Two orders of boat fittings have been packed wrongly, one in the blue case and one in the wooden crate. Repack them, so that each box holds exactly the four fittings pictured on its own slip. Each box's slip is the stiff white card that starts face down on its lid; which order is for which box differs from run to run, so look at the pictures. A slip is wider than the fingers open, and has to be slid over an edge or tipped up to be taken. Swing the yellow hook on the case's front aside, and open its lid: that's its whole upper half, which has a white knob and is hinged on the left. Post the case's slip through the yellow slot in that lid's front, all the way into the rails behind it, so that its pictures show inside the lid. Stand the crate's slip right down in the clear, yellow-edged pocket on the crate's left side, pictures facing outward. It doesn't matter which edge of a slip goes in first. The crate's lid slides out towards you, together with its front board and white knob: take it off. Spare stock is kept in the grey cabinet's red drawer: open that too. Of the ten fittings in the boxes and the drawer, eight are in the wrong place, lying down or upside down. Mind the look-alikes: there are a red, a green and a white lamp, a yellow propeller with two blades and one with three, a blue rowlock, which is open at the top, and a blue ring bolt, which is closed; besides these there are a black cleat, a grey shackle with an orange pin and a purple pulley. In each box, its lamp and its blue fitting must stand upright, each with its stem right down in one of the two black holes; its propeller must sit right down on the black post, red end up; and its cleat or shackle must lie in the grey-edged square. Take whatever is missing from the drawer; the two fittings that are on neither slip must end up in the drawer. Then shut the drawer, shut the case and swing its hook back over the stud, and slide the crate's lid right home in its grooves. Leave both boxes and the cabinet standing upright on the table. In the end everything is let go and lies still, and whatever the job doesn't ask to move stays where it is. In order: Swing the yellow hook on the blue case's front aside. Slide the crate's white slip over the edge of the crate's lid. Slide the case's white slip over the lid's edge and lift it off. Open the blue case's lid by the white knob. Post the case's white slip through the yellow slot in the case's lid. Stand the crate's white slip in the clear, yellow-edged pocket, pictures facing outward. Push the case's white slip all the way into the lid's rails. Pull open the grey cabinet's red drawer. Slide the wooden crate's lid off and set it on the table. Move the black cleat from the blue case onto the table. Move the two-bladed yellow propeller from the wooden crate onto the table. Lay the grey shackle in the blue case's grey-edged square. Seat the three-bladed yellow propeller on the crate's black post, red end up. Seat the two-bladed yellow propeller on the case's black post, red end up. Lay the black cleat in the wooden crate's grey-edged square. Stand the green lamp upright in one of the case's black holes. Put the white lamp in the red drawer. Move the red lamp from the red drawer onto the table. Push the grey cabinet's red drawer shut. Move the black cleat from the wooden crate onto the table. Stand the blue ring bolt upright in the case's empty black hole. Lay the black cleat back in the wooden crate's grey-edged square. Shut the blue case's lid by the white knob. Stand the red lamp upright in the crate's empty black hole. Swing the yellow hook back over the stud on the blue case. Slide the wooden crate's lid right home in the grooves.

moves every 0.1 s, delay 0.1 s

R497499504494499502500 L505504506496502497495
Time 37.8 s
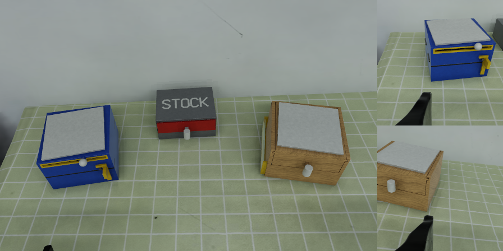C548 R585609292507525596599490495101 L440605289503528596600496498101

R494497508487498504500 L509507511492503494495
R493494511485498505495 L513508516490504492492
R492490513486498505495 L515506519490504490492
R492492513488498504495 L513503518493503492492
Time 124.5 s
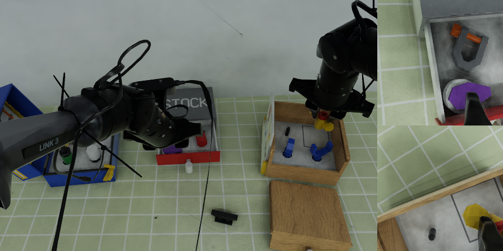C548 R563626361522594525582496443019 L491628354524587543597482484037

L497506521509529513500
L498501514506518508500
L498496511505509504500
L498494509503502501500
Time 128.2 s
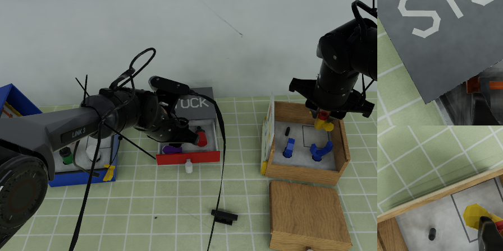C548 R563626361522594525582496443019 L492638363524587544589499455029

L500487498
L500477498
L499470498
L500466499
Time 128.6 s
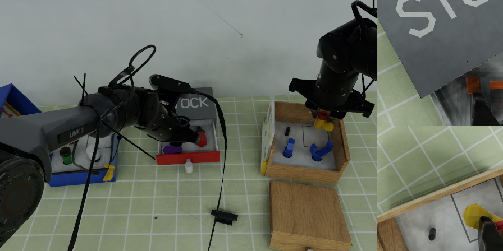C548 R563626361522594525582496443019 L492636363524587544589499455030

L500476499
L499486499
L499494499
L500495499
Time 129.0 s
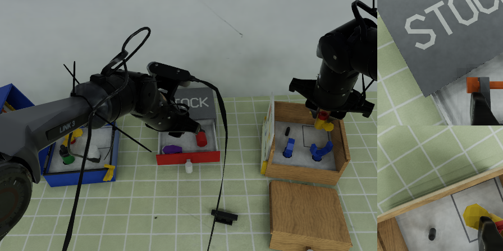C548 R563626361522594525582496443019 L492628363524586544589499455030

L500495500
L500495500
L500496500
L500497500
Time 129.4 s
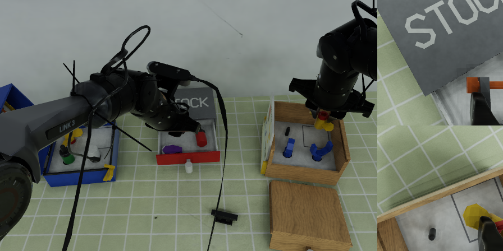C548 R563626361522594525582496443019 L492628363524587544589498455030

L500498500
hold
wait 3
R496495502500487498500 L482498500502497500500
R492489503500475497500 L465497501505495500500
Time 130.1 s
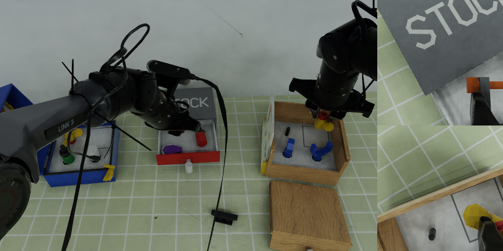C548 R563625361522594525582496444019 L492627362524587544589498455030

R488484505501463495500 L449498503506485493500
R485482506502457494500 L438500508507475485500
R484482506503455493500 L439501511506468478500
R484482505504454492500 L442501514505464475500
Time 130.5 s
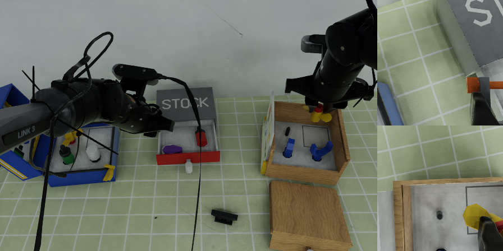C548 R559620361515593533597492479019 L476626362522582552595492471030

R483481505506455491500 L444502516503467479500
R482479505507455490500 L442505516501470482500
R479478504509456488500 L453509510498485494500
R476477503511457488500 L464513504495499504500
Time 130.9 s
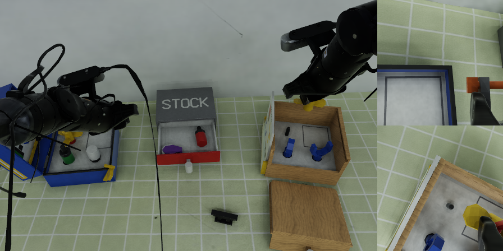C548 R555614361504591542594483529019 L458625367520576562595470505030

R469475499512457487500 L476516499494508512500
R461476495513457486500 L485515495493513515500
R450487483509471488500 L486513493493514516500
R443498473505485491500 L487513493493514515500
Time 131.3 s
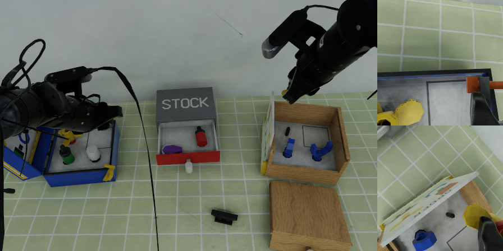C548 R548607361495586551572468562019 L451627368517579558598479501030

R445511468502507498500 L487517493494512514500
R453518469500522503500 L486521494494511514500
R461522471500533509500 L489525496495508509500
R464525473501537512500 L492527498497504505500
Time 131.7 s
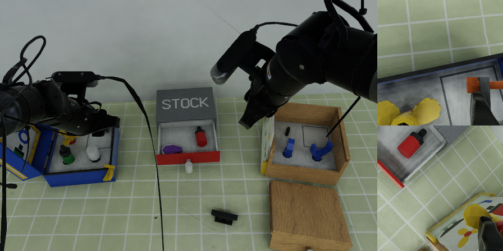C548 R529607351496584554566462564019 L449631366512585552599493487030

R463533473501538514500 L495521499498501502500
R462538472502538516500 L495514500
R457546467498530515500 L496509499
R455552463495522513500 L496508499
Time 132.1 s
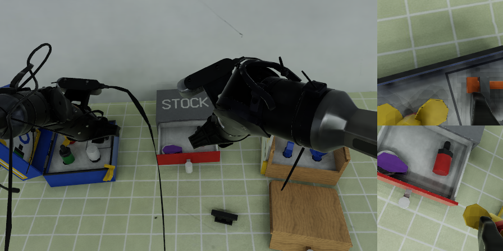C548 R512615340506583555594476526019 L448636365511587549598498482030

R458554465488502507500 L496508499
R461553468484485503500 L496508499
R464542478484469501500 L497507499
R467533484486461501500 L497504499
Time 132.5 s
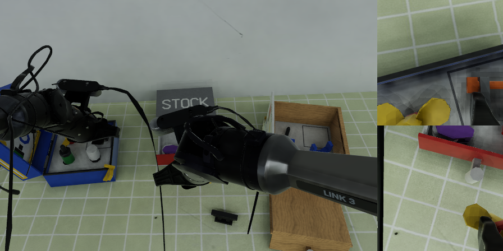C548 R498630327500590544596488526019 L448637365510587549599498483030

R473526492491462502500 L499502500
R476522498494466504500
R484523502498479503500
R490525503500489502500
